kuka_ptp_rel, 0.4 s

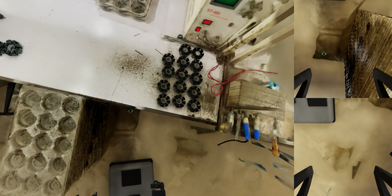R joints -76 77 -77 -144 7 55 -67, 340 -179 42, -2 0 -100, 100 0 -2, 89. L joints -46 83 -40 -136 -21 -48 -79, 360 188 41, 4 2 -100, -2 100 2, 89. Torso joints 441. Base. Camera 759 -101 742, 14 -9 -99, -7 -99 8

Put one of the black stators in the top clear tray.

R: PTP_REL {A1 0.51, A2 0.00, A3 0.01, A4 0.00, A5 0.05, A6 0.00, A7 -0.02}
L: PTP_REL {A1 0.46, A2 0.00, A3 0.47, A4 0.15, A5 0.07, A6 0.00, A7 0.00}
SET_torso({t1 28.4})
